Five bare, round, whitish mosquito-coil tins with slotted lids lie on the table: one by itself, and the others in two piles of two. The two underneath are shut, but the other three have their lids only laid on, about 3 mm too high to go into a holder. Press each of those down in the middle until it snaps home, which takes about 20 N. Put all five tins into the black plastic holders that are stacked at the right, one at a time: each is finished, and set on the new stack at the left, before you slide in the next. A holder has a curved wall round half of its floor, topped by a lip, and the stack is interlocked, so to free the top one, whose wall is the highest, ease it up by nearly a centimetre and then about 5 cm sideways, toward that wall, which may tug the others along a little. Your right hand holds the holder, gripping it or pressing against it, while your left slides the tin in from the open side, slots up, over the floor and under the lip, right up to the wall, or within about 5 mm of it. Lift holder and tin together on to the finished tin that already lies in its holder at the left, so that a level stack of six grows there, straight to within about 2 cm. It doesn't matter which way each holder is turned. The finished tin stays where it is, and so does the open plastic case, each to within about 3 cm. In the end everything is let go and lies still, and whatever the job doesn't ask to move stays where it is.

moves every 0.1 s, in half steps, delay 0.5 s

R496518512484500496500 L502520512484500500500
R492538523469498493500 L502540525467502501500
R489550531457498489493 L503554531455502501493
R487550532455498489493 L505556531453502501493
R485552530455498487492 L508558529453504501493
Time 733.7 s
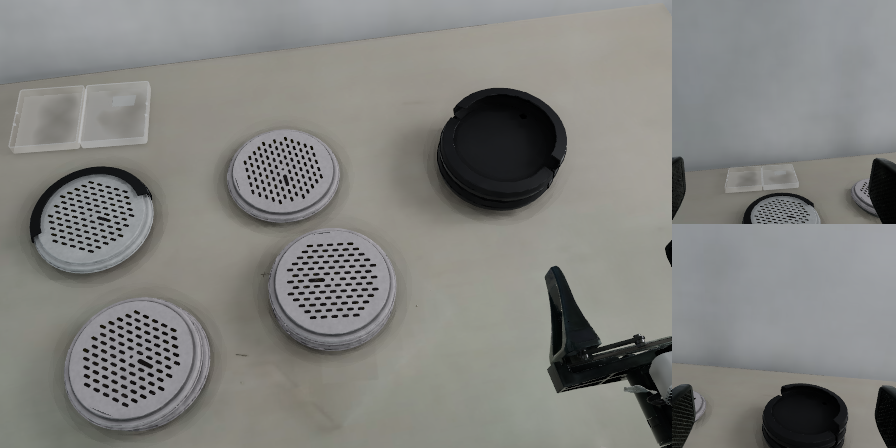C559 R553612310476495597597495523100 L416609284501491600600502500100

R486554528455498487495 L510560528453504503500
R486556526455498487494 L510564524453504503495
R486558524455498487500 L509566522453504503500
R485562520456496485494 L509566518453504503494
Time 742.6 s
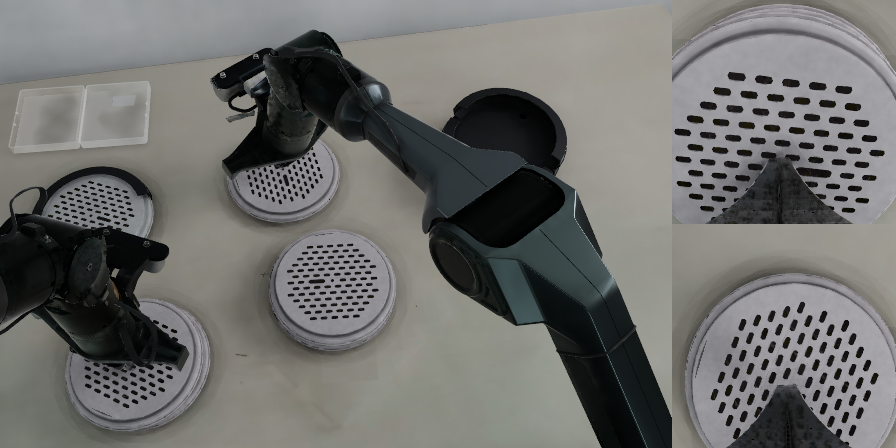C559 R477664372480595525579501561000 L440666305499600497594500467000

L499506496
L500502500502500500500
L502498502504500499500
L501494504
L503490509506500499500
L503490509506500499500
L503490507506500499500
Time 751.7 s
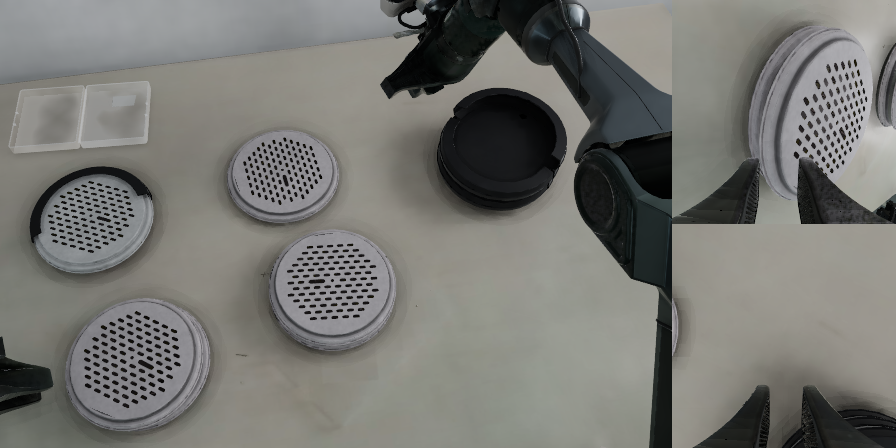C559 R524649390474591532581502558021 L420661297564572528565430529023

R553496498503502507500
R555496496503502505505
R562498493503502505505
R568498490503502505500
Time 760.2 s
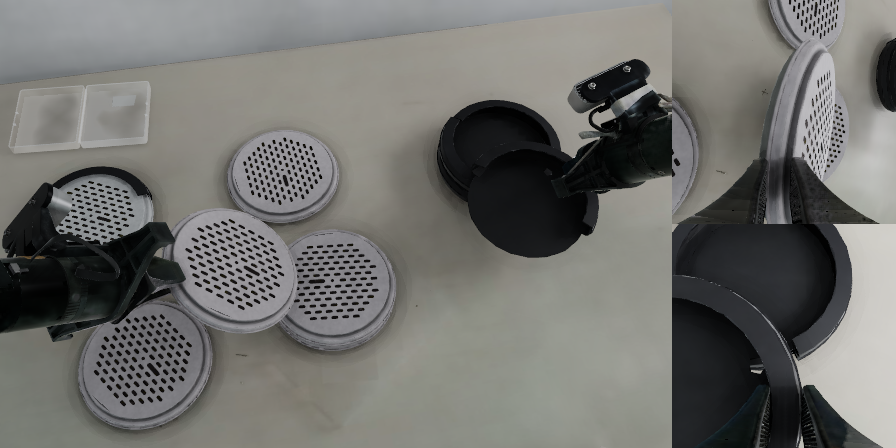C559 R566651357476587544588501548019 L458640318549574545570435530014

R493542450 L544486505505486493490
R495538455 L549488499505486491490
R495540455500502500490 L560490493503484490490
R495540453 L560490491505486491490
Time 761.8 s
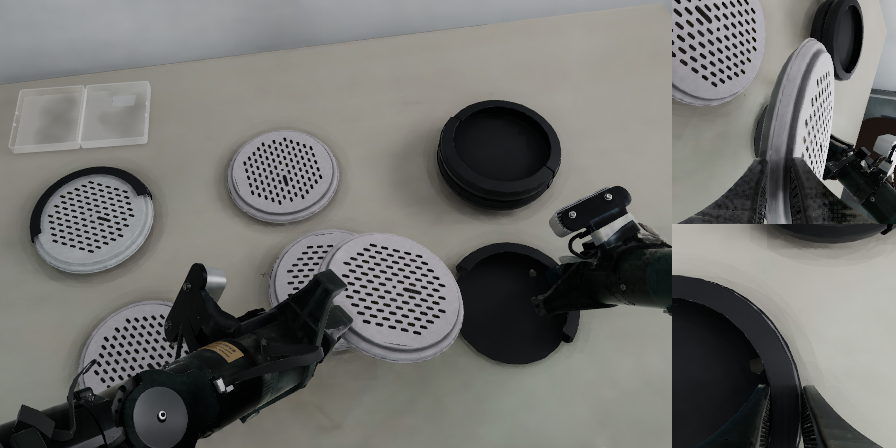C559 R563669334477586546589501545019 L499635303556562555545421543014

R498512488489498508500 L510552461500490502490
R501506494484498514500 L503556468501492506490
R498500498483498516500 L498550475503492507490
R496494501481496519500 L493544481503492507490
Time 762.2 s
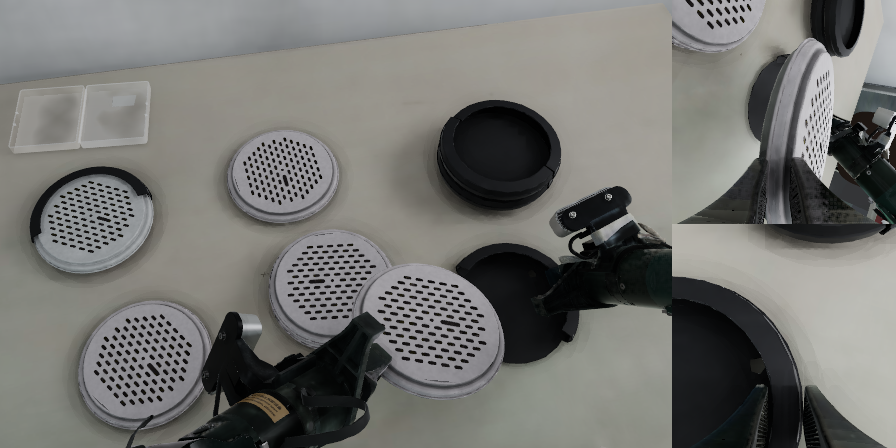C559 R563670334476586545589501545033 L508639292558560555540420545014

R496494501481496521500 L492538487505494507490
R498494502479496521500 L489534490505494507490
R498496500485496516500 L490524498505494505490
R498496500483496516500 L490520500505494505490
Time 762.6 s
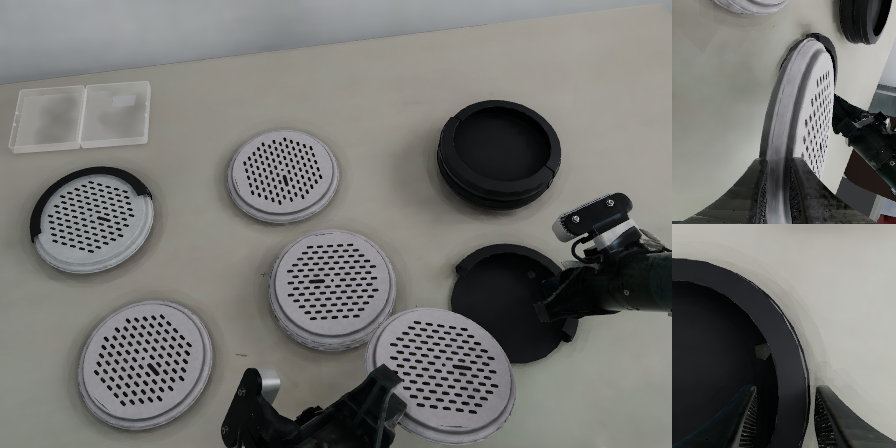C559 R563671332471588538589510545033 L510647285555563555540423549014

R498496500483496518500 L490518500507496505490
R498494500481496517500 L490520500507496505490
R498494498483498516500 L490518500507496505490
R498494498481496519500 L490518500507496505490
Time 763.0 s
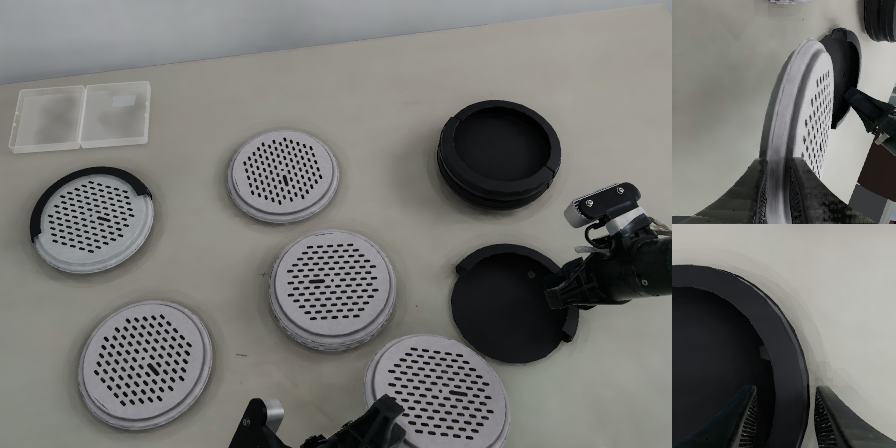C559 R563671333462588529587523544033 L510651282554565554541424550014

R498494498476496525500 L490516500507496505490
R498492498478496523500 L490516502507496505490
R498494498486496514500 L489512506508496503490
R498494498493498507500 L491508509508496503490
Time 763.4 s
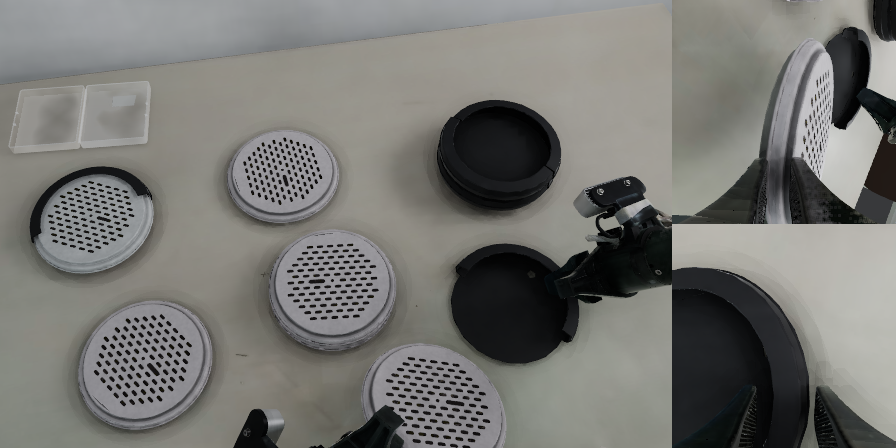C559 R563670333454586521584534543033 L509654281552566554542425551014

R498496498 L490504511508496503490
L493504509508496503490
L493504509508498503490
L492502511510498503490
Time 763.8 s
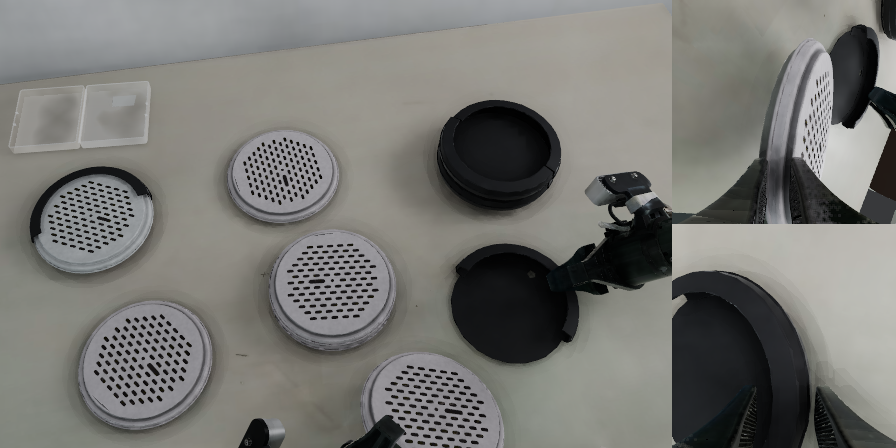C559 R563670333444582511578548539033 L509655279552566554543425551014

L493502509508498503490
L495502505
hold
hold
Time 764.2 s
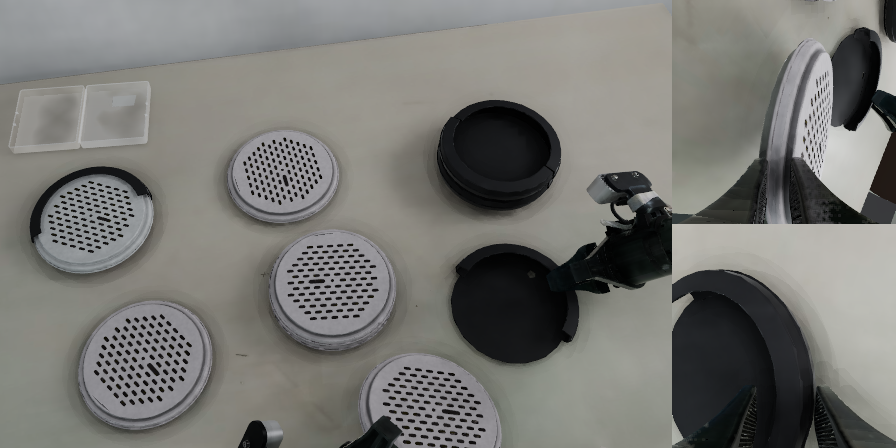C559 R563669333443582510578549539033 L509656279551566555542425551014

hold
hold
hold
R501500506500496498500 L520502517500498500490
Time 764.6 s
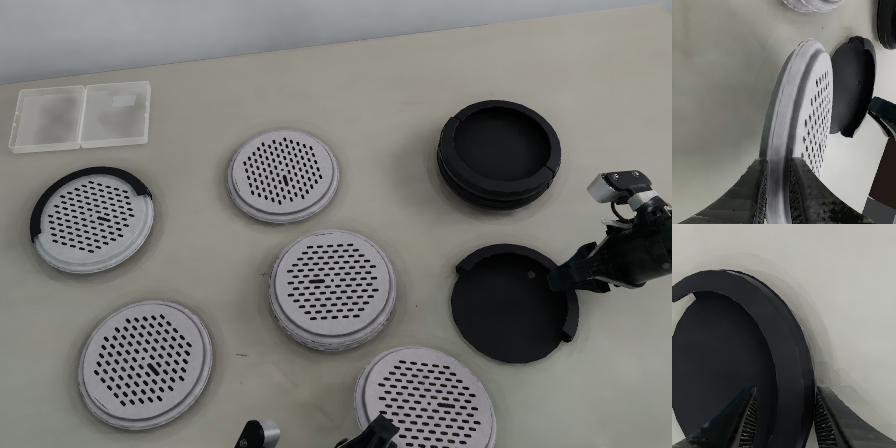C559 R563669333443582510578550539033 L508656281550565557542424549014

R500500514500492498500 L537504534
R498500514500490500500 L557504551500494498490
R495500509500492500500 L564504560498492498490
R491500505500492500500 L560506558496492497490
R488500500 L558506559496494497490
R488500498 L557504561496496497490
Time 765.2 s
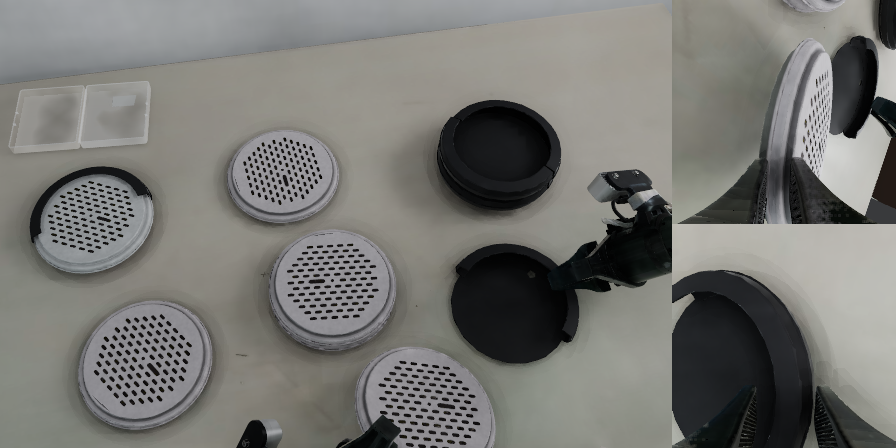C559 R564669334444582509578549540033 L510657282549565558544424548014

R488500496 L545502547
R490500497 L541504547
R490500497 L543506549
R490500497 L536520540494500497507
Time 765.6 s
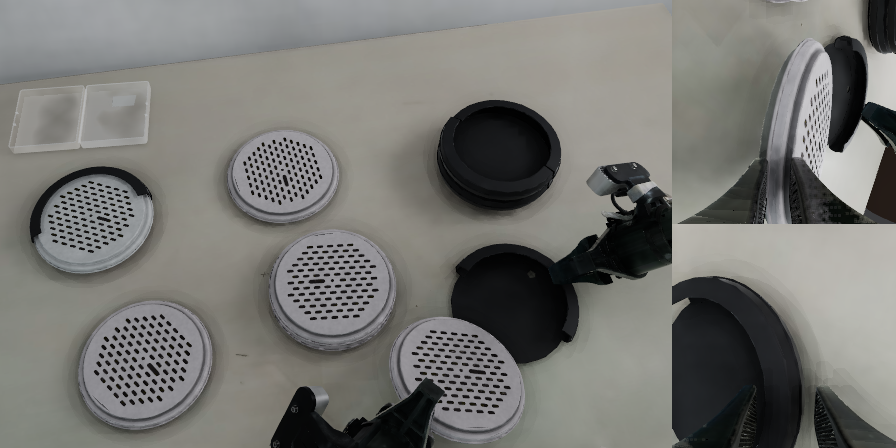C559 R564669335443582508576549542033 L520659292547564561541423549014

R490500497 L523532524
R492500497 L513546510494500497514
R493500495 L508558503494500497500
R493500495 L497540493494500497514
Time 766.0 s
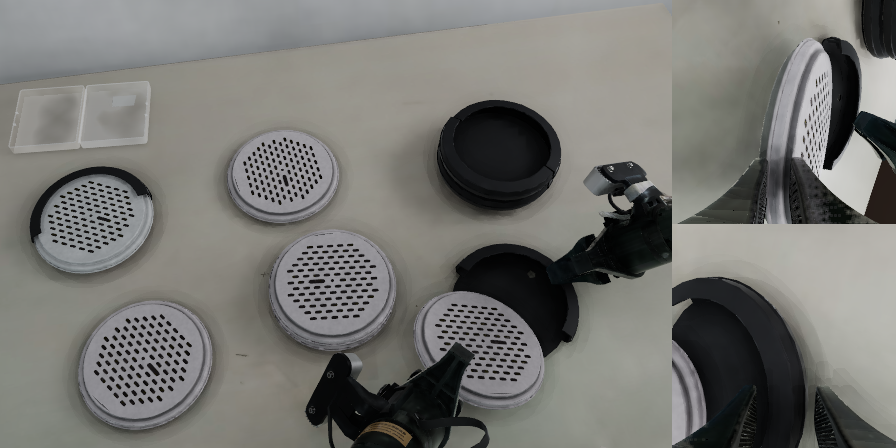C559 R563669335443582507576549543033 L527661300546564561541423549014

R494500497 L490512484496500497507
L495498493
L503494505
L523486520
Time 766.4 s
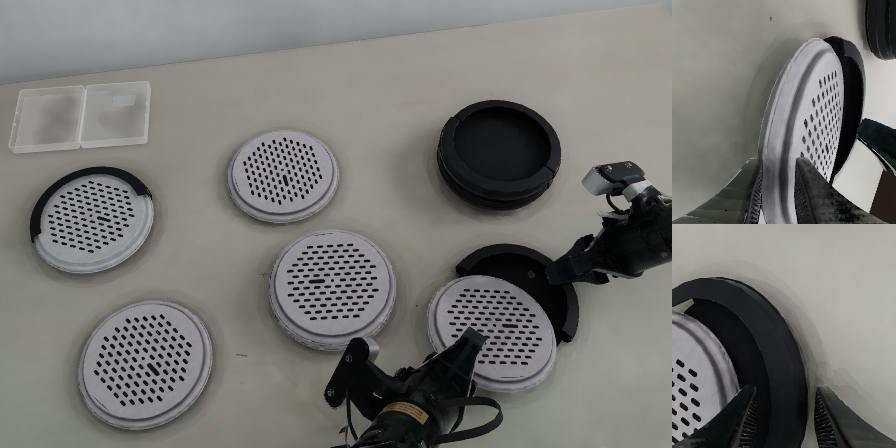C559 R563669335443582507576549543033 L529667303546565561541424550027

L536486532
R498498502 L539490536
L536498540
L531500535
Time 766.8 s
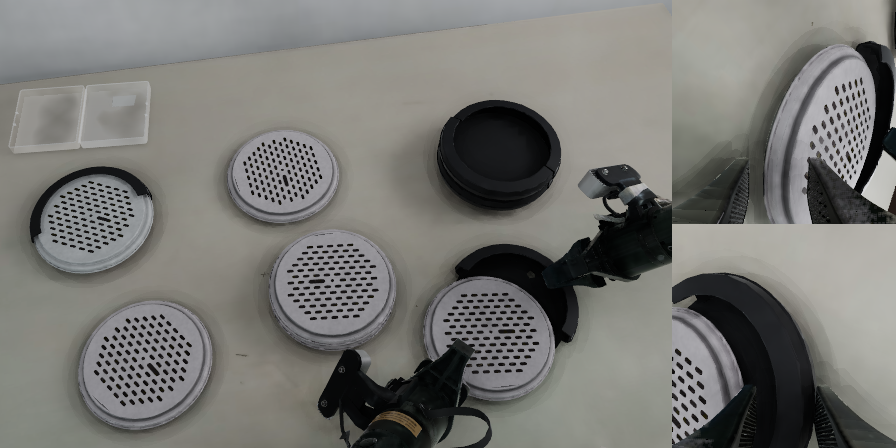C559 R562670334443582506576549543033 L528670302545566560541425551033

L528500529
L523500522
R498500498 L522500517
R502506500 L515500510497502495500
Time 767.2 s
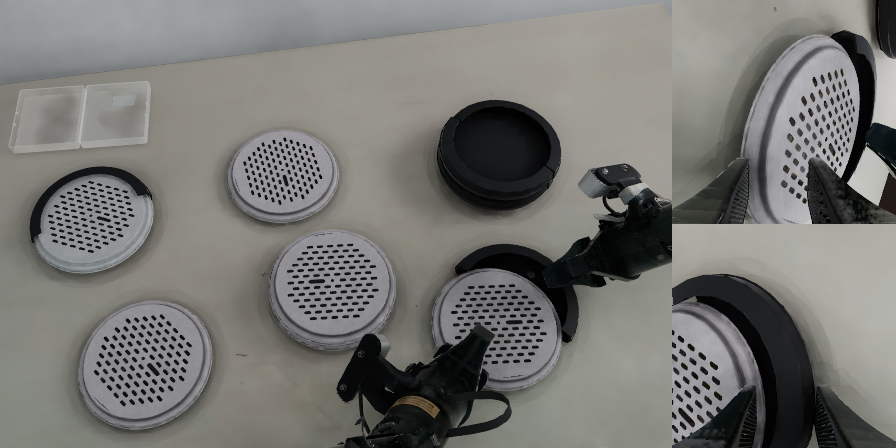C559 R562669334443582507576549543033 L534668309546564561541423550033

R504512501 L511500506497502495500
R506516503 L505496497495502495500
R508518503 L499490492495502495500
R506516503 L496480487495502495500
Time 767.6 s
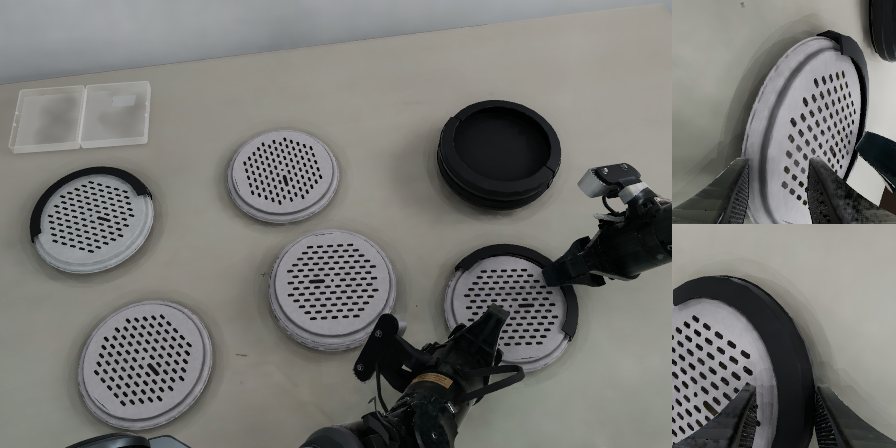C559 R562669334443582507576549543033 L537668312545565561541424550033

R504510503 L493470483497502495500
R506508503500500500467 L495454479497502495500
R504506503498500500467 L493448477497502495500
R504496501498500500479 L491444476497502495500
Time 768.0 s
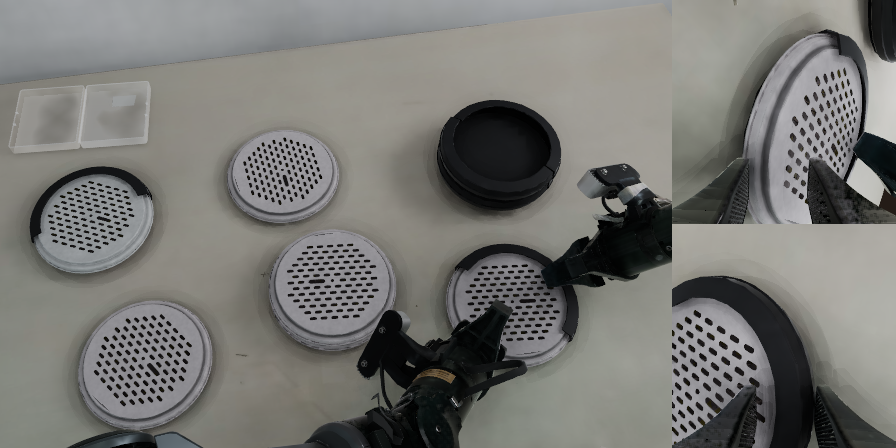C559 R562671334443582507576549544033 L537669312545565561541424550033

R506484499498500500480 L490444474497502495500
R506462499498500500480 L490444476
R502440498 L488442476
R502446500 L493458483
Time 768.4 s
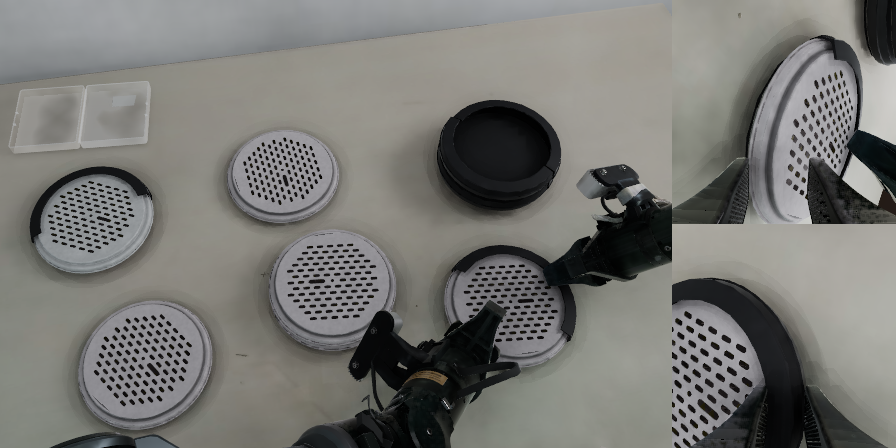C559 R562671335443582507576549543021 L535664310545565561541424551033

R500466500 L498474490
R500484498 L503484494
R500488498 L503488494
R500488500 L503488494
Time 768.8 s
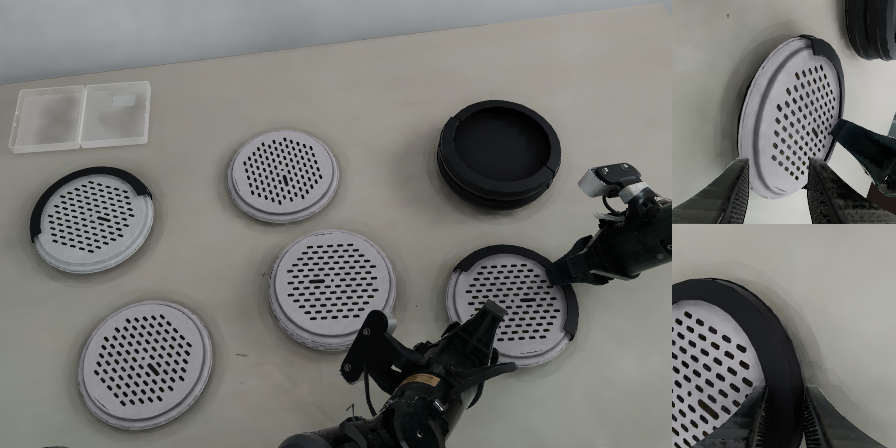C559 R562666335443582507576549543021 L532656307546565561541424551033

R500490500 L505486495
R500492500 L505488497
R502494500 L505494497
L505496497
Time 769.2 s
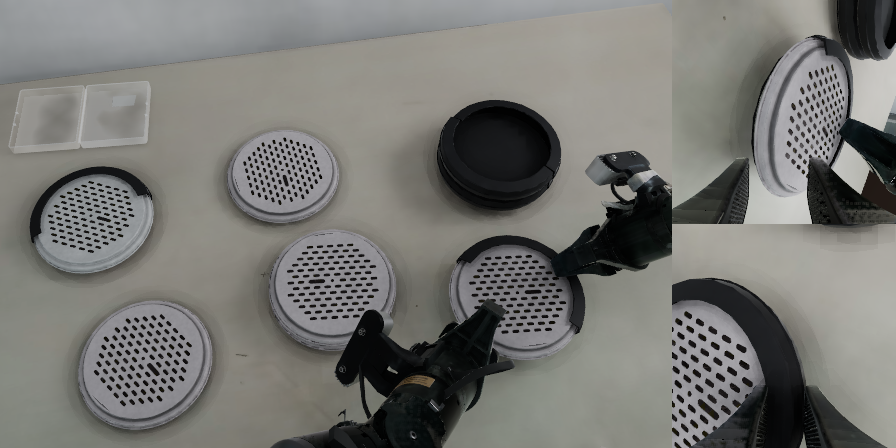C559 R562664335443582507576549543021 L532655306545565561541424551033

L505500497
L502500498
hold
L479504493497500504500
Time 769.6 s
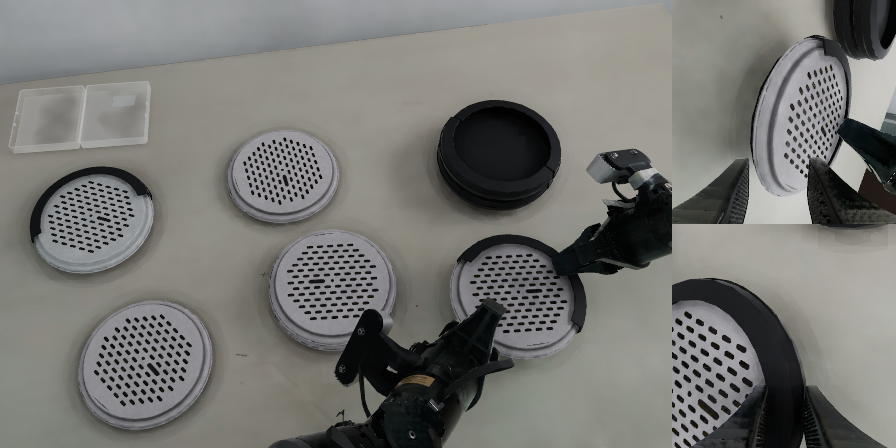C559 R562663335443582506575549543021 L532654306546565561540424551033

L453510487497500508500
R479494503500504500490 L432516479496500514500
R460488508500506500490 L420520478498500516500
R448488508500508500490 L424518480498500516500
R430488509500512502490 L428514481498500514500
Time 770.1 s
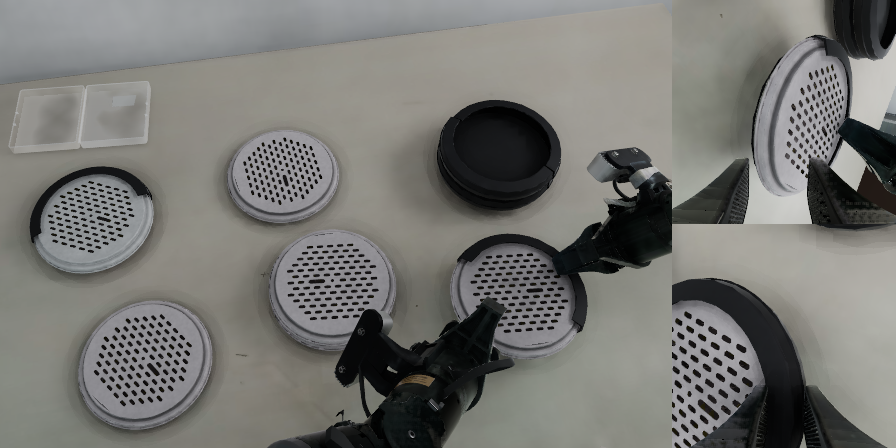C559 R562663335443582506575549544021 L531653306546565560540424551033

R419488512500514502490 L432512481498502512500
R411488515500516502490 L430512483498502512500
R436492510500512500490 L449510490500500510500
R436496510500514500490 L458508496501500508500
